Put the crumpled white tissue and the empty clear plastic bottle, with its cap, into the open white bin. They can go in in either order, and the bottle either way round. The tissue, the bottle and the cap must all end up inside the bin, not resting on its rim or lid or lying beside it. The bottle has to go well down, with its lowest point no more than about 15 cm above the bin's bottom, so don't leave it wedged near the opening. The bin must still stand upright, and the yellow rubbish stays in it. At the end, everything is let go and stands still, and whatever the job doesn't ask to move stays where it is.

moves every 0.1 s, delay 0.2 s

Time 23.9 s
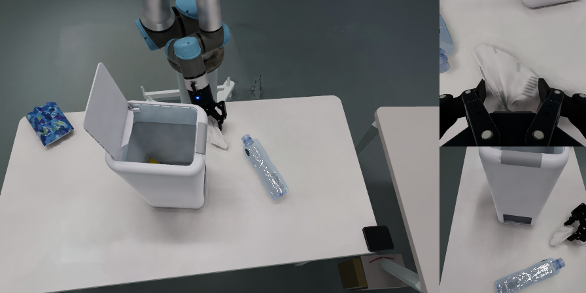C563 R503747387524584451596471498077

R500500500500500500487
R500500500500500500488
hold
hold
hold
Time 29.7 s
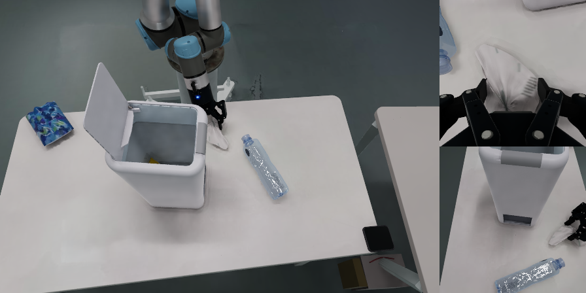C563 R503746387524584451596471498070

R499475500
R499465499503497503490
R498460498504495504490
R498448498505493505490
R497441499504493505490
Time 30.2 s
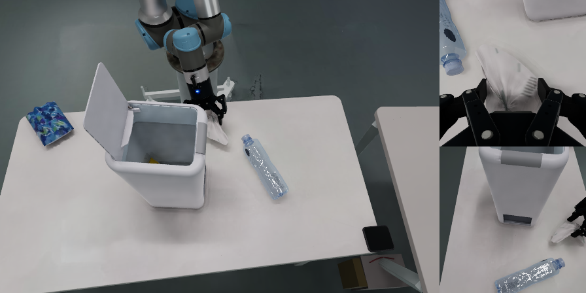C563 R503733387523586455597475500070

R498436502503493506490
R498436503502492506490
R497437505501492506490
R496436504501492506490
R495436504499493506490
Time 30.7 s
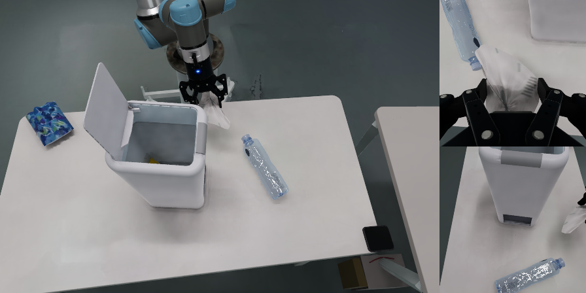C563 R502706388520590462598483511070

R494436502498493507490
R491437499496493507490
R489437495496493507490
R486440489496494507490
R483441485495494507490
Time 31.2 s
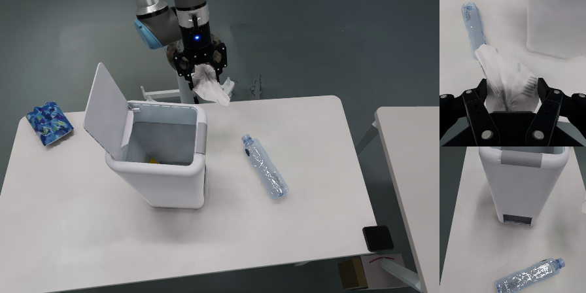C563 R498677388514591461597494522070

R479445477495495508490
R476448473495495508490
R474453466496497509490
R472456463496497509490
R471460459497498509490
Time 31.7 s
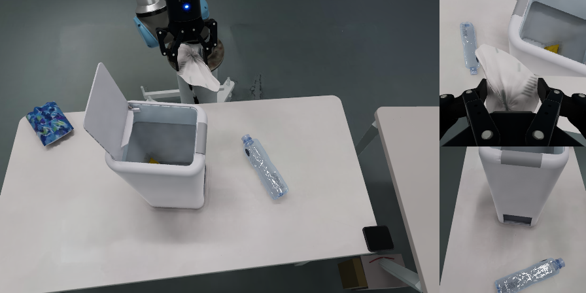C563 R489652378507589455595508530070

R470462458497499509490
R470465456498500510490
R470466455499501510490
R473471459501501509490
R476474464501502508490
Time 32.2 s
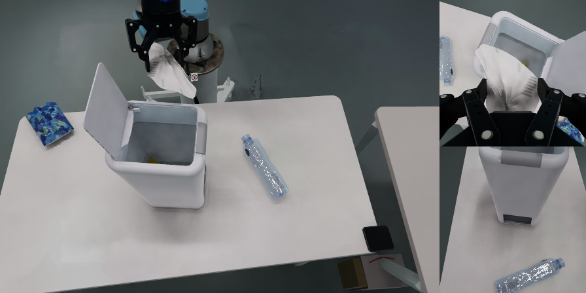C563 R476634359494587451592523530070

R482481473501502507490
R485485477501502506490
R492493488501501503490
R496498494
hold
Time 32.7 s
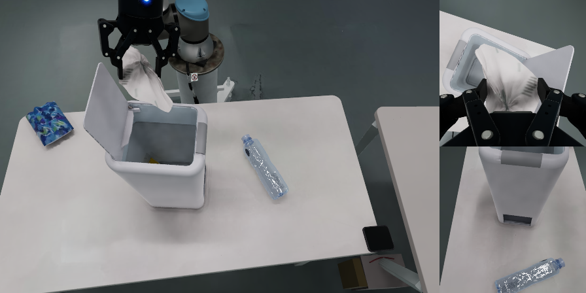C563 R468625347485587453591532528069

hold
R503527489504498501490
R510592469515494502490
R516674457527490502490
R511639470521493501490
R507655488523492499490
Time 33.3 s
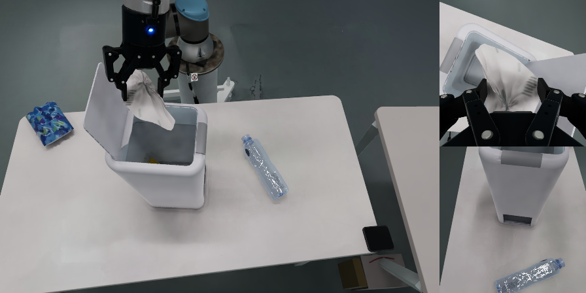C563 R471653338486593466588528538069

R502653505523492498490
R501636507521493498490
R499577511512496499490
R500525505504499499490
R500521504503499500490
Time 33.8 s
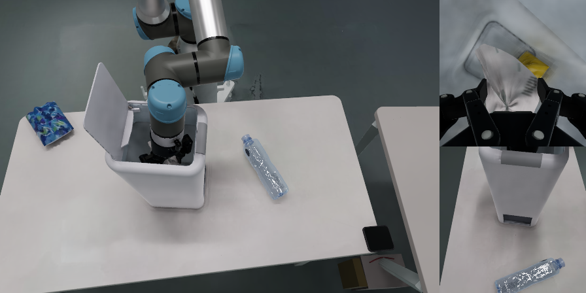C563 R472710337489599493584513553069

hold
hold
hold
hold
R500500500500500500519
